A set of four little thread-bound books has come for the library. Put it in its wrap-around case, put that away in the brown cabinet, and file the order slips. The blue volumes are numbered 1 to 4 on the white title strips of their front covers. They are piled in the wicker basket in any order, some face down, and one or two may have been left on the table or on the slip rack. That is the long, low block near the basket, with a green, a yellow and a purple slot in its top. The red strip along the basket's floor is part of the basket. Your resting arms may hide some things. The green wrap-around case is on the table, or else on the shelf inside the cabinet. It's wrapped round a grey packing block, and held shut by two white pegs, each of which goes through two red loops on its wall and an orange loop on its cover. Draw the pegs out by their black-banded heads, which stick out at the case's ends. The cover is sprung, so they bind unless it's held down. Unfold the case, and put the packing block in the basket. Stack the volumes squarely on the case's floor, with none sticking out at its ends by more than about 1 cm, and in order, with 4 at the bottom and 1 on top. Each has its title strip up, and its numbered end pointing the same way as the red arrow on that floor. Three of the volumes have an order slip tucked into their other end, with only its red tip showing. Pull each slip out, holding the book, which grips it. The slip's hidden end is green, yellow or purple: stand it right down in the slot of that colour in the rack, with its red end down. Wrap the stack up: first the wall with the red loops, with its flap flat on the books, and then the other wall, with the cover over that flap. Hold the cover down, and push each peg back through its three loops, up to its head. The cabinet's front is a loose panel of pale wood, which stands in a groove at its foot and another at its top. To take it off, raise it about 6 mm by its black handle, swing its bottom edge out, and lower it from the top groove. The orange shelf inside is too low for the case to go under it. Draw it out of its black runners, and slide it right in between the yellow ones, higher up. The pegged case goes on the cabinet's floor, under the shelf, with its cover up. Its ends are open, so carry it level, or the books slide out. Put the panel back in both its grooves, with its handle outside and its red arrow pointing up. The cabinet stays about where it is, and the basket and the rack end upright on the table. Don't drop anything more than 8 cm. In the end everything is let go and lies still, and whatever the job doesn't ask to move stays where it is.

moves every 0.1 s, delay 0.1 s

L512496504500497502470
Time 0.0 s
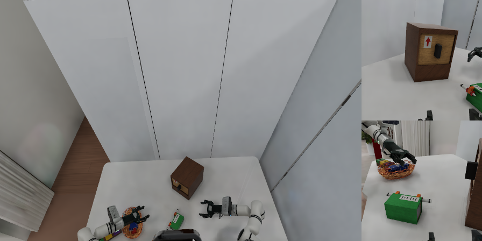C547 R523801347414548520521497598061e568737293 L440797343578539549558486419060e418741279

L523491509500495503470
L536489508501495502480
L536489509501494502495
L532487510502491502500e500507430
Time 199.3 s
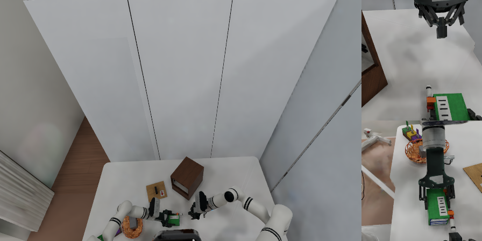C547 R505789336439579498498501600000e594709303 L481809334574568502502500400050e407735285

L502492501
L503484503500498499490
L502476504500496499490
L500477512501488498490
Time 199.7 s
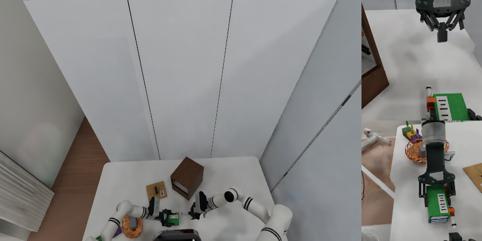C547 R505789336439579498498501600000e594709303 L481804335574568503505499400050e405735282

L497484519501479499490
L496487522501476499490
L497487522501476499490
L498488522501476499490
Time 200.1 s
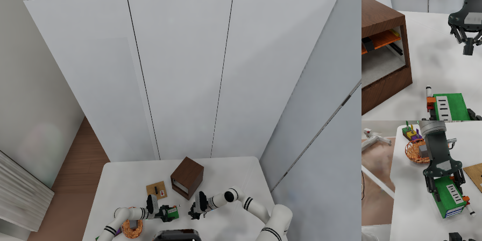C547 R505789336439579498498501600000e594709303 L479799343568568527537499407050e403737272

L499487521502477499490
L499487521502477500490
L499486522502476500490
L502486523502477499490
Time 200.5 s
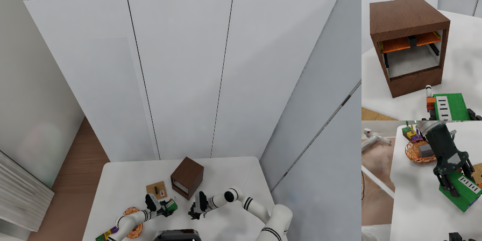C547 R505789336439579498498501600000e594709303 L477795352554568549567500426050e409741264

L503487524501478499490e533511494
L510490524501487498490e517505511
L516493523502497500490
L512495514
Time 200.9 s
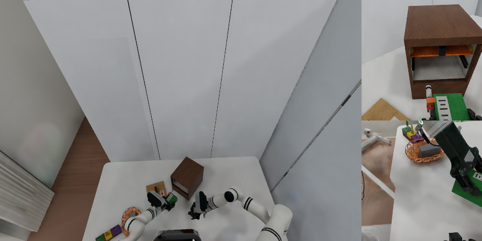C547 R505789336439579498498500600000e594709303 L478793360543568559581500441050e418744263

L508494506e499499507
L504496502e496499503
L502497502
L502497502
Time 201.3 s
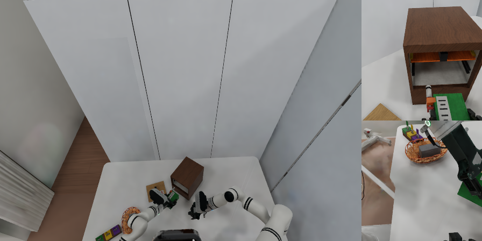C547 R505789336439579498498500600000e594709303 L480792361543568559581501441050e419744266

L503497501
L503497501
L502498501
L501498501
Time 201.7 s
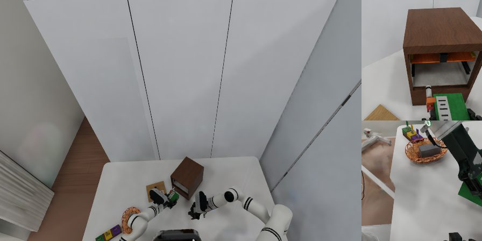C547 R505789336439579498498500600000e594709303 L480792362544568559580500441050e419744266

hold
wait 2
L508500510
L515501520
L521500525e502494533
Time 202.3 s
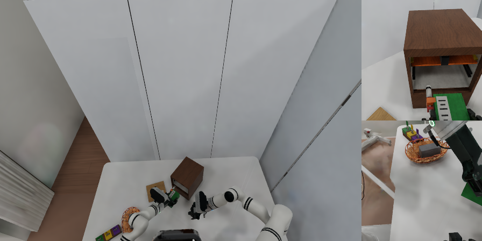C547 R505789336439579498498500600000e594709303 L483792366543568559581500441050e420744271

L522499526e498491536
L518498525
L516499523
L517499522e503488530
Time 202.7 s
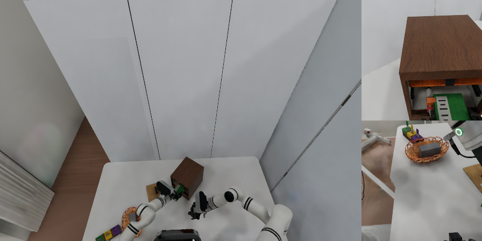C547 R505789336439579498498500600000e594709303 L490792375544567560581500441050e422741283

L518499522e500485532
L513500520
L509503515
L506502507501500500514
